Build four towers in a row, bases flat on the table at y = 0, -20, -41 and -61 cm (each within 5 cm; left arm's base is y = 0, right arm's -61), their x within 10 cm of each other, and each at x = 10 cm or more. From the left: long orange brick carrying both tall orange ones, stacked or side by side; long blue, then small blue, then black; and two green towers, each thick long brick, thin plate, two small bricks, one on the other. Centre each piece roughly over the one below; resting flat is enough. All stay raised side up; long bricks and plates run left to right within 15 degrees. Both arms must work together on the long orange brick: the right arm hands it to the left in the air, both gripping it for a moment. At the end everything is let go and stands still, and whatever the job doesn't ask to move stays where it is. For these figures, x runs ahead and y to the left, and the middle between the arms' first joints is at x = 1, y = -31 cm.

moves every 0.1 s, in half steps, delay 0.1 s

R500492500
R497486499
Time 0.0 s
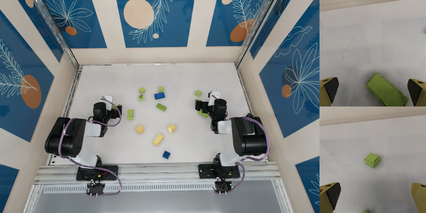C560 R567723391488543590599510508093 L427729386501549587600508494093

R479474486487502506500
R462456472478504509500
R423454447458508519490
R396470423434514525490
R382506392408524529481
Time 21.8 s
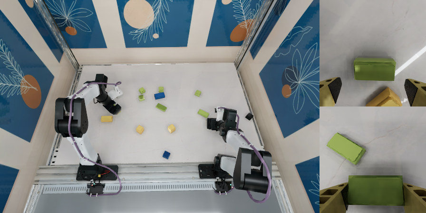C560 R579736362498577564600501502063 L430733383515598515572500431085

hold
hold
hold
hold
hold
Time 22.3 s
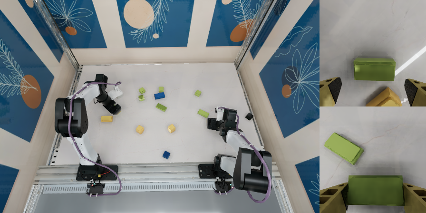C560 R580736362499577564600500501063 L430733383515598515572500431085

R499508503501498502500 L505514509
R497518505 L509532516
R495526504 L507544510500502500500
R496534499 L504556499
R495526497 L500544492
R496514499 L500532494
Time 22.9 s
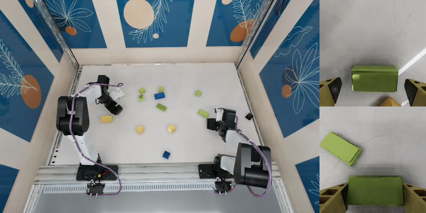C560 R580738363500577564600500501063 L431737384515598516571500430085

R496508499 L500520500
R496510495 L500516500
R496512493 L499518496
R495514491 L498518494
R495514491 L500516494
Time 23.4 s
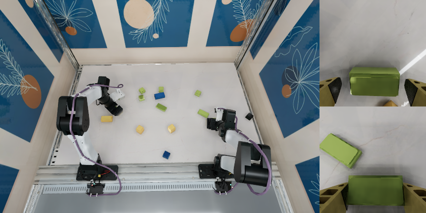C560 R580738363500576565600500501064 L431738384515597517571501430085

R496510495 L500512494
R497506499501498502523 L499506496499498498473
R498502501501498502523 L500502500499500498473
R498494501501498502514 L500500500499500498485
R496488501 L500500500499500498495
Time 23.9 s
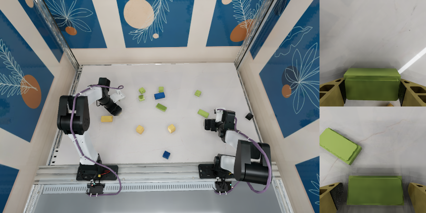C560 R580740363500577564600500501086 L431740383515598515571500430064

R496462499 L500484500499498498495
R496438501 L500468500499498498495
R497420505500496500500 L508428500500498500505
R495420506496494499500 L517390501502496499500
R487454500482486491500 L558390497502484499500
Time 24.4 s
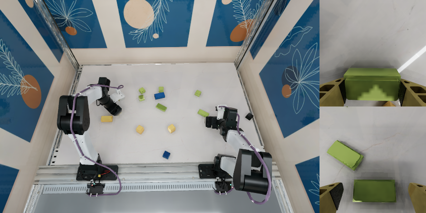C560 R580731364500575567600499501086 L432739383515598514571499430064

R482482495471478486500 L595404483502474499500
R475502501461466477488 L638440465500462500500
R477512507452456467488 L656466462496450501500
R477514514448446462481 L660474469500440500500
R481510514448440460487 L659478478503434501500
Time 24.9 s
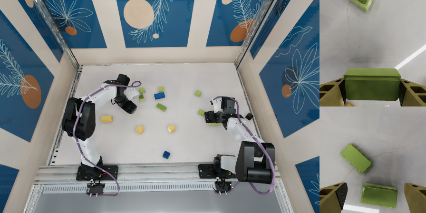C560 R575728369496585553597491521071 L458729378514598514578498437064

R482510510446434462487 L657486486503428501500
R482512502443432465493 L657498484501426502500
R480514496442430470500 L653502481501426502500
R481514491440428475500 L652498482503426503500
R484516484445436479500 L646496484505428503500
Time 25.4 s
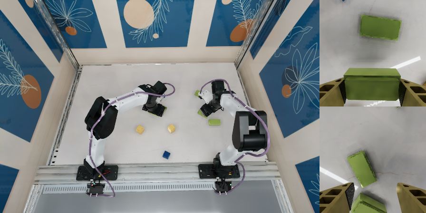C560 R570730378496596527578485561056 L496730372510598517593497464064

R488518476449444485500 L641498481504432505500
R495518464458458488500 L602508483502440506500
R499518463465470490500 L565518486502450508500
R503512461472482492500 L510520491500462513500
R502506468479490494500 L485512500502474512500
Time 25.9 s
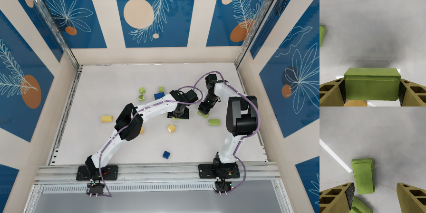C560 R567734381497600508557494582056 L527735367507598520600494492064

R504500472484494495500 L476498510504482511500
R502496474484496495500 L478490511505488509500
R502496474484496495500 L481490512507492508500
R504496474484496495500 L483490512506494506500
R504498474486498494500 L485490511506494506500
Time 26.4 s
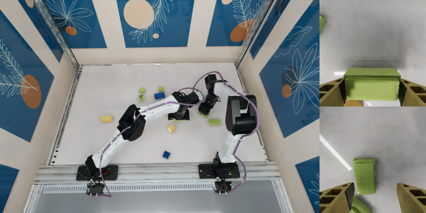C560 R567735380498600506554496584056 L526736367504598520600496499064

R502498474486498496500 L485490511506496506500
R503500476489498497500 L487490511504496507500
R503500482491500499500 L490492507
R503500489493500498500 L494494506
R502500493 L495502504
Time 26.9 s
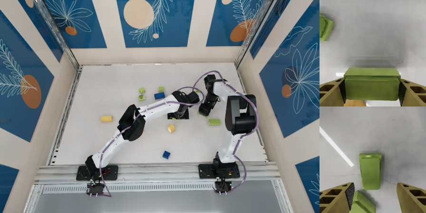C560 R567734378499600501553499585056 L525735368501597522600499501064

L496502501
hold
hold
hold
hold
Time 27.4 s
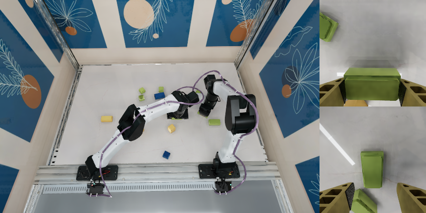C560 R567734377500600500553500585056 L524735368500598522600500502064

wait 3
R495514506 L500512500
R490528509 L496524501497500499500
R490540503 L496532501
R493546498 L494540502
R499536496 L501530502
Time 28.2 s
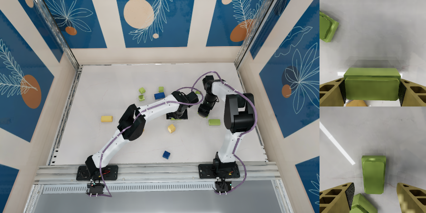C560 R566737377500600498552501585056 L523737368498598521600501502064

R500524500 L506522500
R500514506 L508514498
R500512506 L505514496
R499512504 L505514494
R501512502 L505510496
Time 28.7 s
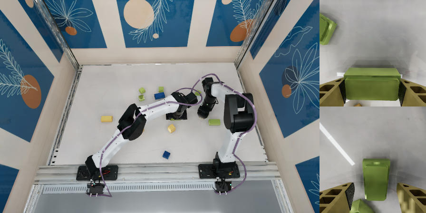C560 R566739376500600499552501586056 L523739369498598522600501503064

R500512500 L505504496
R499510498 L505502496
R500504500 L503504495497500499523
L503500497497500499523
R500500500500498500471 L503486497497500499514
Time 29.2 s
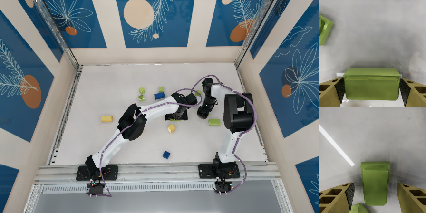C560 R566741377500600500553500585056 L523741369499598522600500503078

R500502500500498500471 L501472497
R500502500500498500486 L502434499499502498500
L501398502
R499490498 L486398515501518496500
R499478498 L466420525498534494500
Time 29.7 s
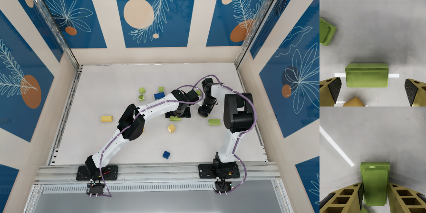C560 R566741377500600500553500585031 L526732370503597523600496502086

R501440497500500500506 L435452548500562494487
R501404497 L429444575507584481487
R508378493501490502500 L441424600523602466479
R516364484503482501500 L461410615534614454486
R538386455502458499500 L473410615545620450488
